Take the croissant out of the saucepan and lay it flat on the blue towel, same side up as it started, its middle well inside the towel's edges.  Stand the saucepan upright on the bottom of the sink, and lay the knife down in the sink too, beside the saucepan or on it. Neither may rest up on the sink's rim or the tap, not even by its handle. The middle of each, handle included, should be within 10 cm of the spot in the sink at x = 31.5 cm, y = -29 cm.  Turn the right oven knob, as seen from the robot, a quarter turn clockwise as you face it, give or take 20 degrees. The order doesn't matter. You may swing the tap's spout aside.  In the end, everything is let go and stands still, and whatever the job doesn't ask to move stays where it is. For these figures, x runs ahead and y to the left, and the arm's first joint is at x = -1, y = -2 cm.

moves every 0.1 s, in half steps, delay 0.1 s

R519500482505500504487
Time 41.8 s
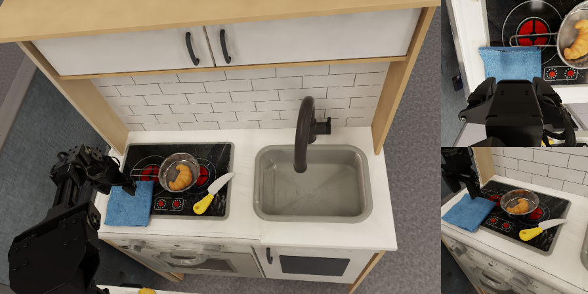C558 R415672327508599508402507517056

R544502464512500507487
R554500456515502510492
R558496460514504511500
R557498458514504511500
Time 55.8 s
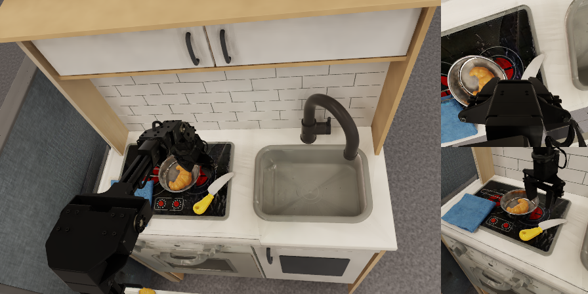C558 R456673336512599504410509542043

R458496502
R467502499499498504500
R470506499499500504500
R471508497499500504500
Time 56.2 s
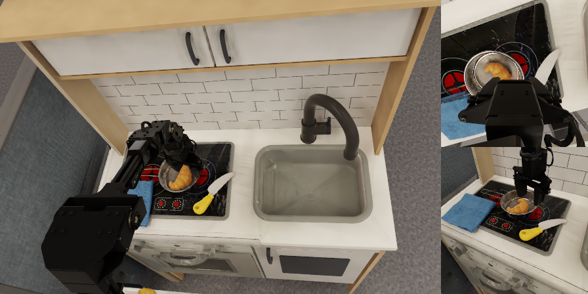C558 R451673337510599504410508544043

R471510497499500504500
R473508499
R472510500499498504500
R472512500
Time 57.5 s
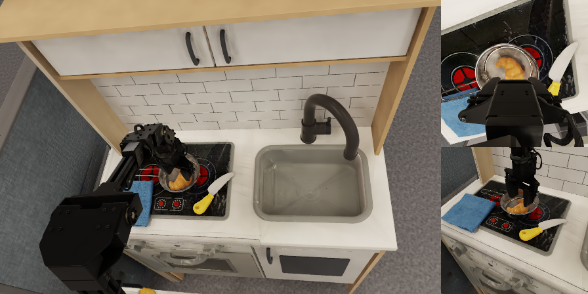C558 R446675336507600503410505544043

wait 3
R500514500
R500530500
R500532497
R498526496
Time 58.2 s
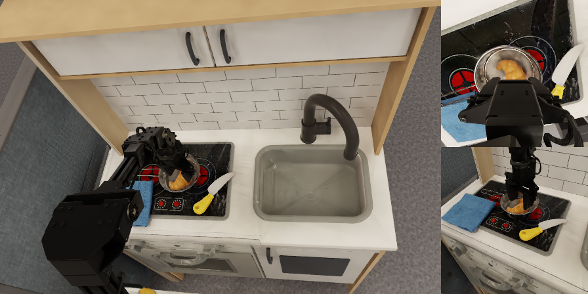C558 R446679337507600504410505544043

R500522497
R500522497
R500514497497502500474
R501504498499502502474
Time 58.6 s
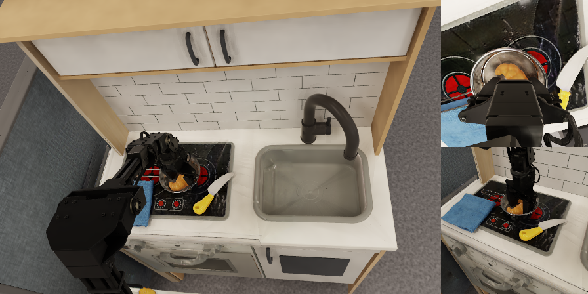C558 R446683336507600503411505544033

R500500497500500500485
R500500497500500500486
R500500500500500500487
R500500500500500500487
R500488503
R501474506
R501438508
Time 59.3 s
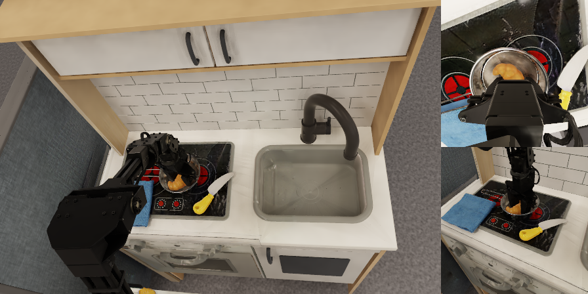C558 R446683336507600501411505545031

R501410506
R501432508
R504470508
R503492503
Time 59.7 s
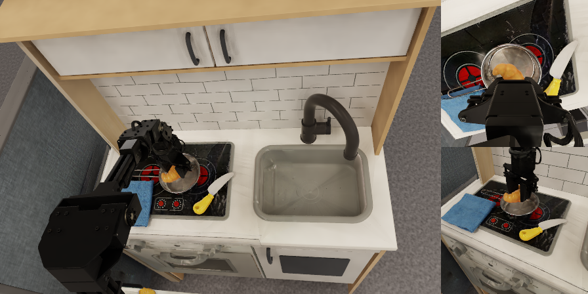C558 R445673337506600502411505545031

R502494501
R502492501
R503492503
R502492501
R502494501
R502496501
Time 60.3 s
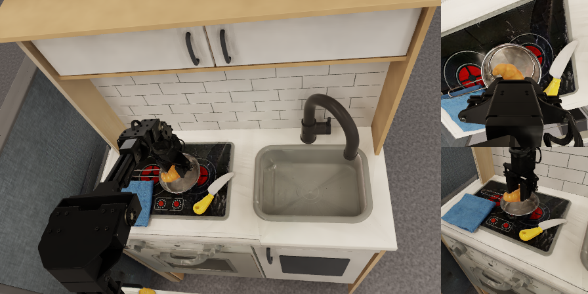C558 R445672337506600502411505545031

hold
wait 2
R476500488500506500490
R451500478500514500490
R436500471500512500490
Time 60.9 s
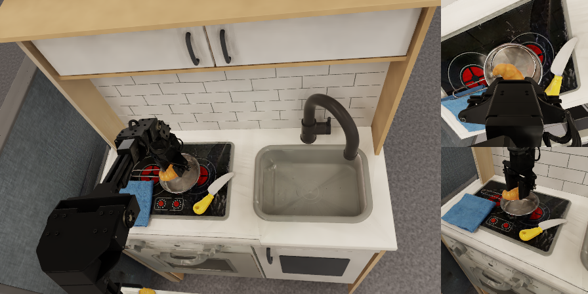C558 R441671335506600502414504552031

R435504469500510500490
R438504468500512500490
R437502473501512498490
R437504473501510498490
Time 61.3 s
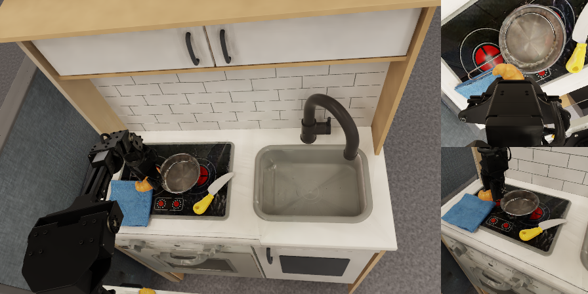C558 R430671330506600500420505560031

R439504471501510498490
R444512473501510498490
R452518477501508498490
R470516483
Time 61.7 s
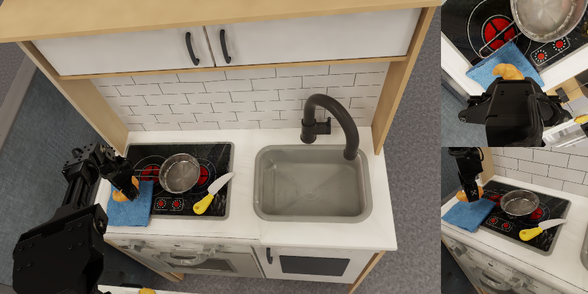C558 R416672324506600500428504569031

R486524492
R498534496
R499534494
R499534494
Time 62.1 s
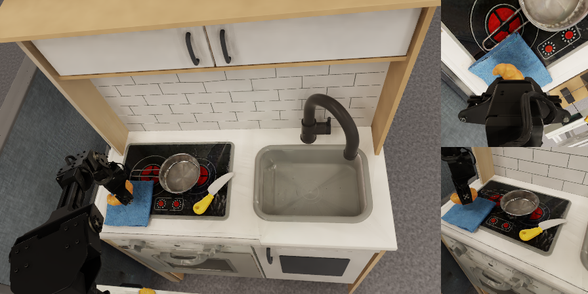C558 R414675324505600501428503569031

R501530496
R501522496
R501520496
R501524496
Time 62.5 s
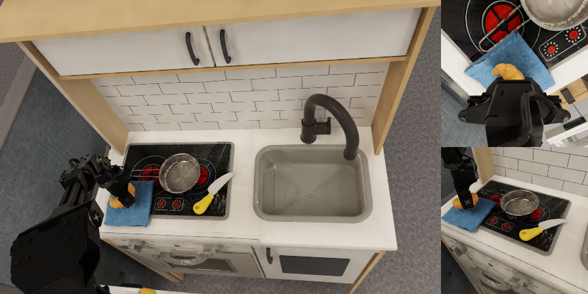C558 R414678324505600501428503569031

R502526494
R502524494
R501516496498500499526
R501512496498500499526
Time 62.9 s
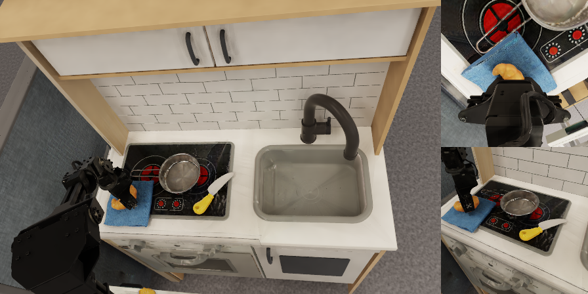C558 R414680324505600501428503570038

R501512496498498499517
R501510496
R501510496
R501508496
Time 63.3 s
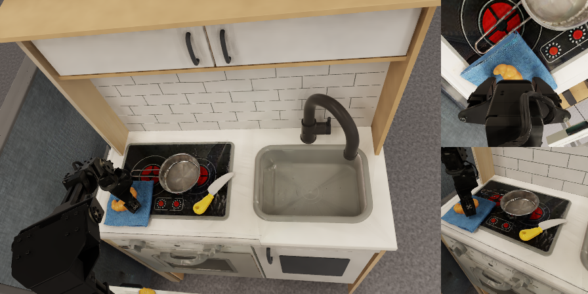C558 R414681324506600501428503570055

R500506497
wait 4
R500488503
R498476506
R503450505500502500489
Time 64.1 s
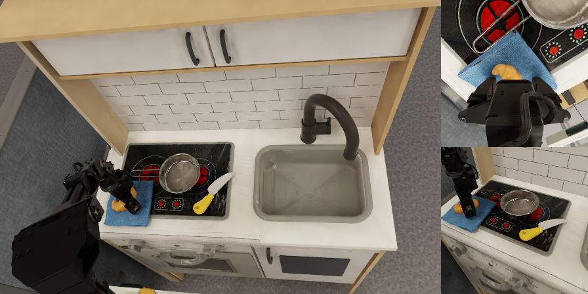C558 R414681323506600499428505569055

R512426504500500500489
R535442505505500504494
R556472504506502505500
R570490500505506504500
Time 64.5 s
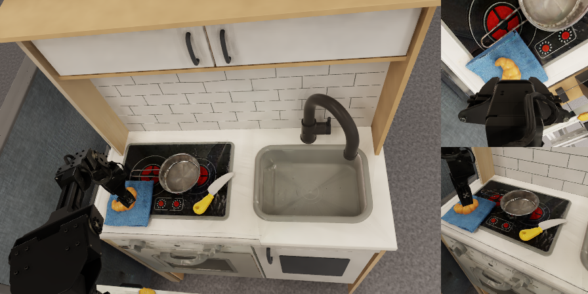C558 R419672323506600500425505566045

R574494498505506504500
R570494500505506504500
R569496497503506505500
R568496498505506507500
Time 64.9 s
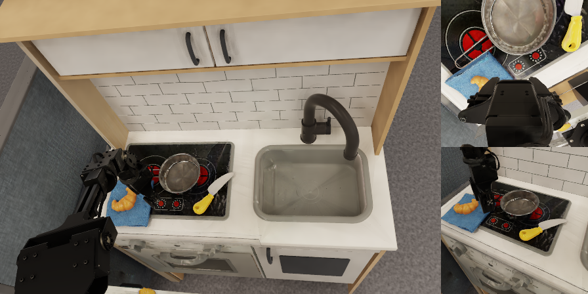C558 R432673322506600501425504566045

R569496497506506505500
R569496497505506504500
R569496497503508505500
R544496499505508504500
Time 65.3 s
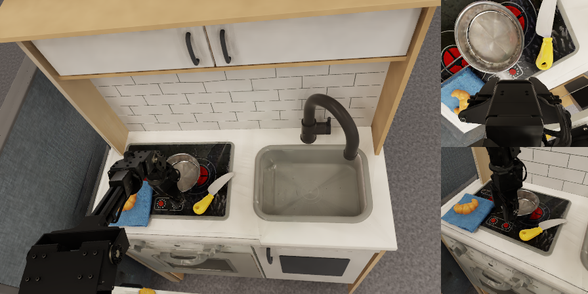C558 R446673321504600502425501566045

R537496499505506504500
R540496499505504504500
R544496499505506504500
R527496499503506503500
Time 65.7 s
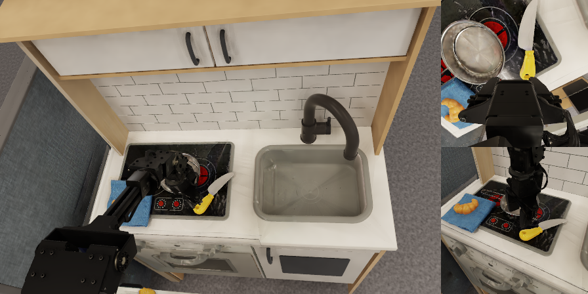C558 R452673321503600504425500566045

R520502501503506503500
R518508499
R518510497
R515510497
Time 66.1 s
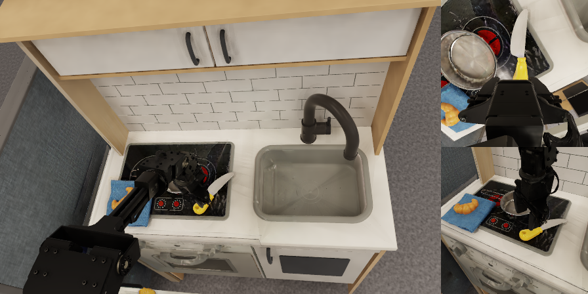C558 R456674321503600506425498567045

R516510500
R516510500
R514510498502504504500
R511506499502504504500
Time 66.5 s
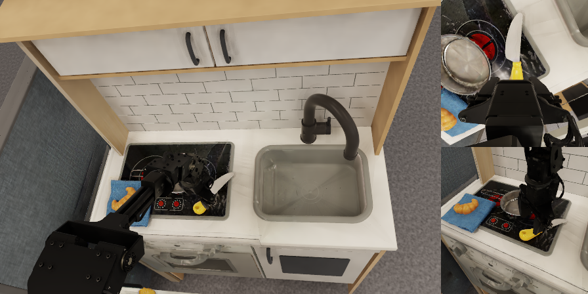C558 R458676321502600506425498566045

R507502498500506503500
R506500499500506503500
R504500501
hold
hold
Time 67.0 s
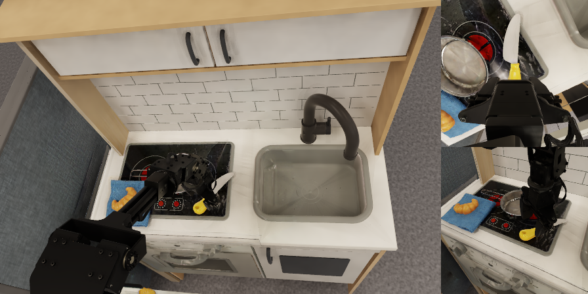C558 R459676321501600506426497567045

hold
hold
hold
hold
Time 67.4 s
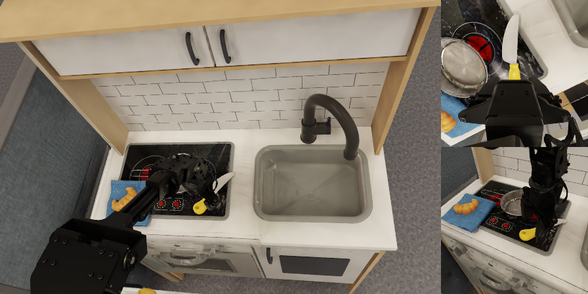C558 R459676321501600506427496568045

R500514500
R500528500
R497532500
R496528499
R496524499
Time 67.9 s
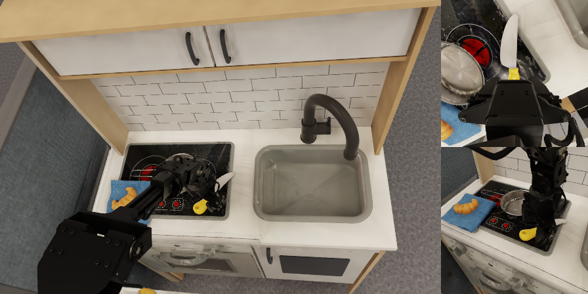C558 R459682321501600507428496569045

R496520499
R498512499500498500464
R496506499500496500464
R497502500500498500478
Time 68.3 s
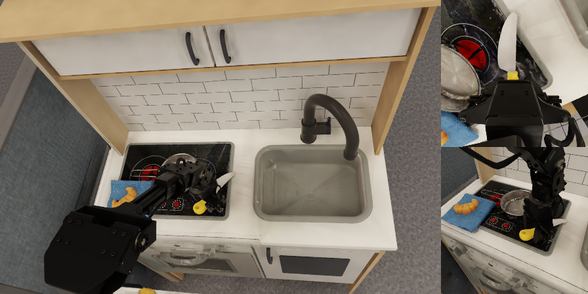C558 R459684321501600507427496569023

R497502500500498500486
R497502497500498500486
R496502499500498500486
R499492502
R502482504
R505464504
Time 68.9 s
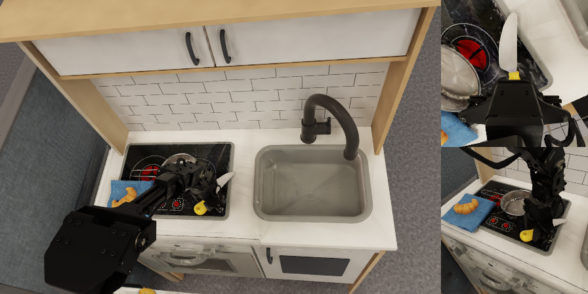C558 R459684321500600506427496568023

R503448500
R506432502
R507422503
R510448503
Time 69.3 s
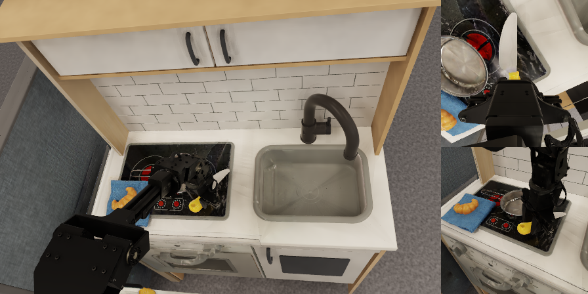C558 R458674321498600504426496567023

R510476503505502497490
R507492498
R506492499
R506492499
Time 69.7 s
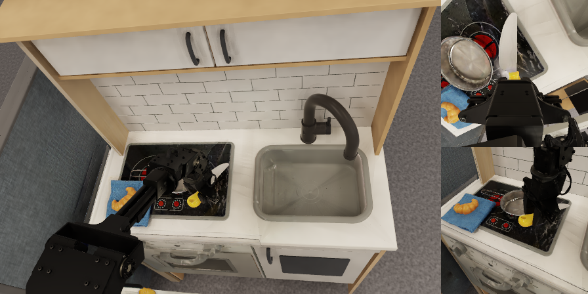C558 R459672321498600506426495567023

R506490499
R506494499
R503496500
hold
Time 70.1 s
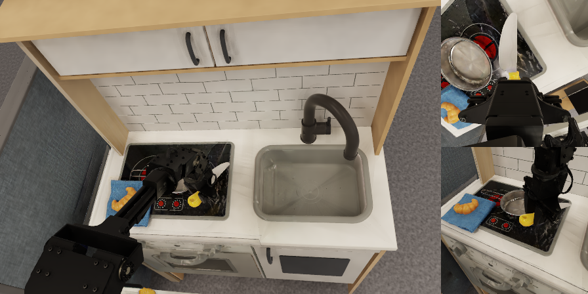C558 R459671321499600506426495567023

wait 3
R527500508500510500490
R554504515500522500490
R569508520498528499490
R567514515496528502490
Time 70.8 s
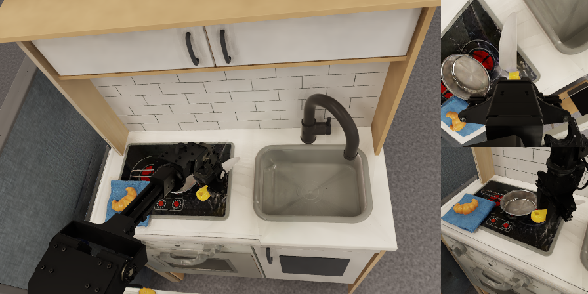C558 R468669324501600509435494576023

R564514516496526502490
R566512517497526500490
R567514518499526502490
R567516515497526503490
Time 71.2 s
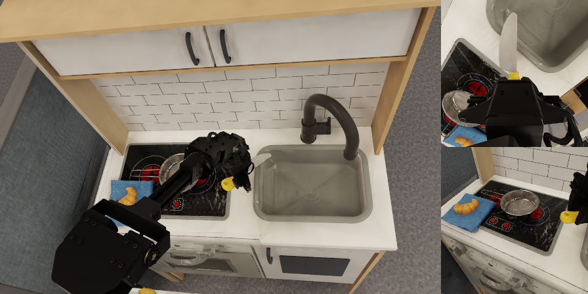C558 R481670329503600508450494587023

R566516514496526502490
R564516516496528502490
R563520517499528502490
R566524517499528502490
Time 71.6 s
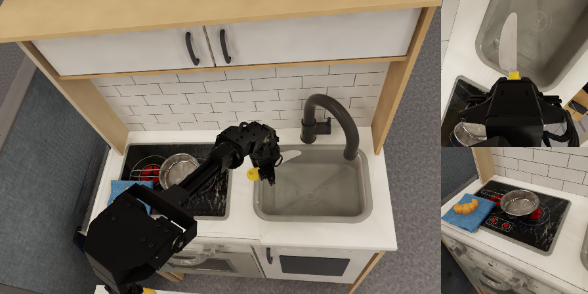C558 R494671333504600508468494595023

R556540514497524503490
R546554514496518502490
R527572508496510502490
R512578507
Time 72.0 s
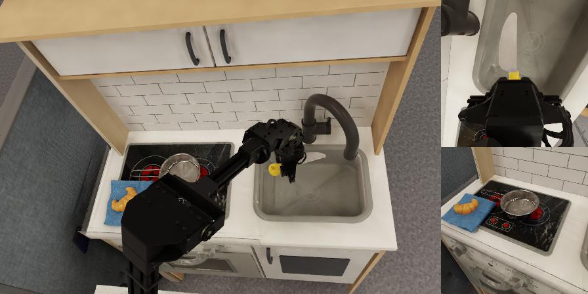C558 R503679336504600506481495598023

R505576504
R499572504
R496554505
R493546502
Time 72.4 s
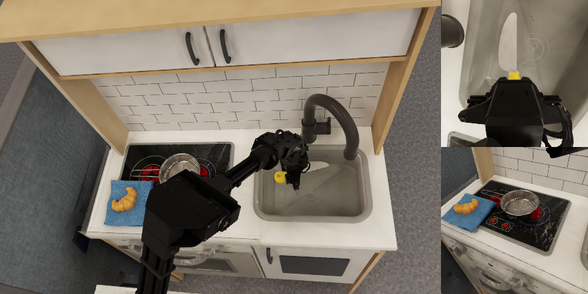C558 R504689337504600505482496598023

R495540503
R495538503
R493534502
R492530504
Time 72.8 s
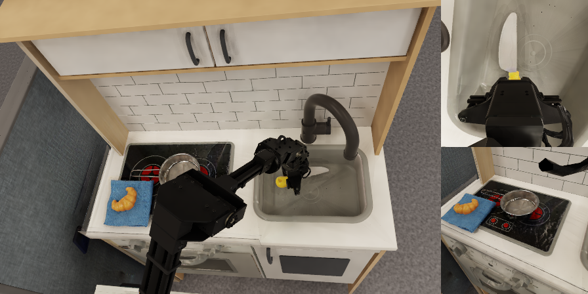C558 R505696337504600504483497598023

R495524503
R493522505
R493522505
R493524505
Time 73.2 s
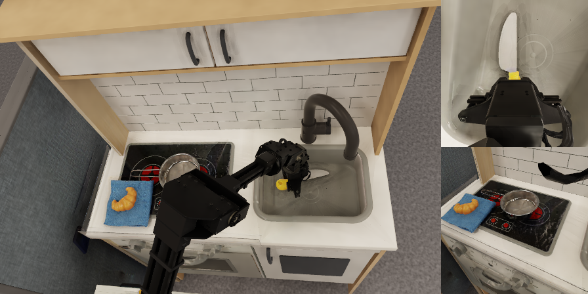C558 R505698337504600504483497598023

R493522505
R495516503500498503516
R495512503502498501516
R495510503502500501511
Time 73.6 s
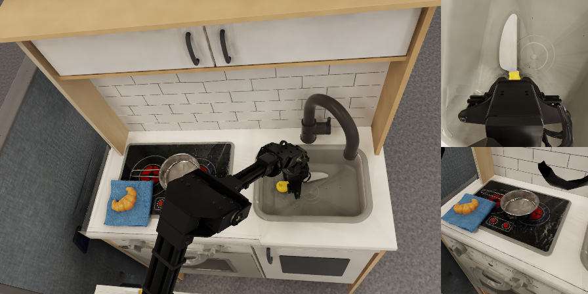C558 R505700337505600504483497599031

R492510504
R492510504
R492510504
R496508502
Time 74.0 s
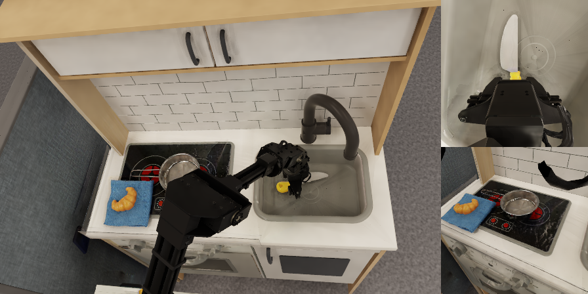C558 R505700337505600504483497599037

R496504502
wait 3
R502488501
R505474504
R506442499
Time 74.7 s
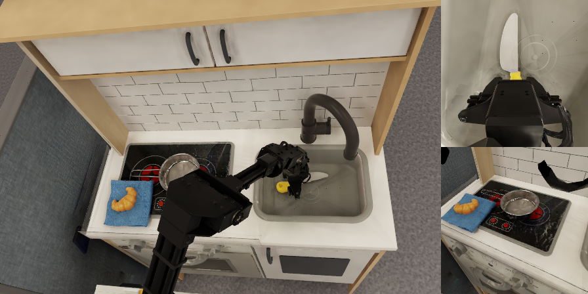C558 R505701337504600504484497599037

R504414495
R504394498
R501390496
R483406496501502496509
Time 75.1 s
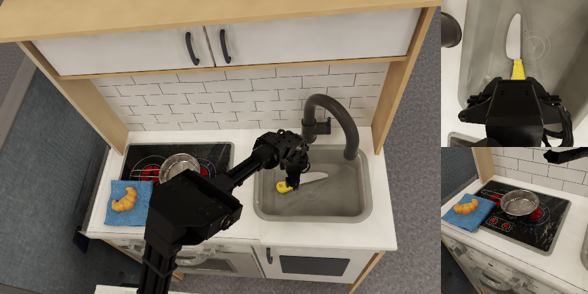C558 R503685337502600504482496598037

R464420497501504496509
R446448500500506497505
R433472500497506497500
R425486504496502499500
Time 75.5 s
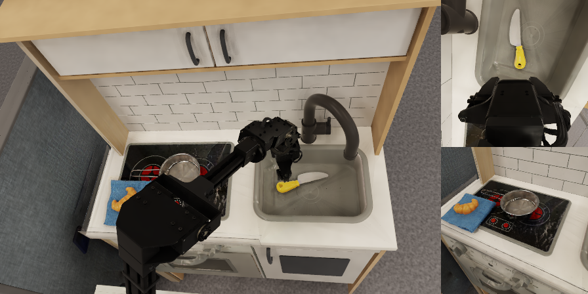C558 R496674336502600504489496599046

R427488505497502497500
R431488503498504496500
R429488505498504496500
R427490505498504496500
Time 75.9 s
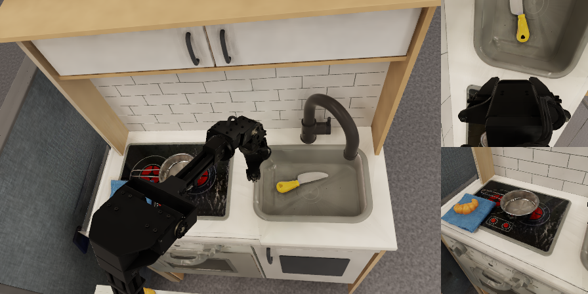C558 R481674337502600501494499600046

R427490505498502496500
R428490504500502497500
R431490503500504497500
R431490503500504497500
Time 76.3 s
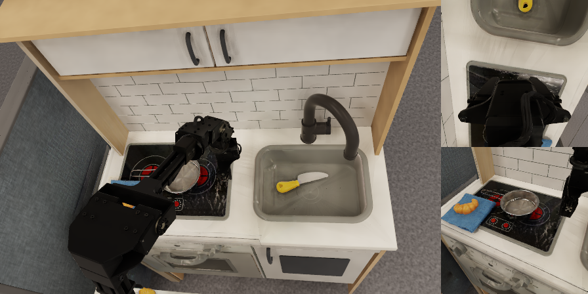C558 R467673338502600499499501600046

R428490504500502497500
R428492504498502496500
R429494502498502496500
R429492502500502497500
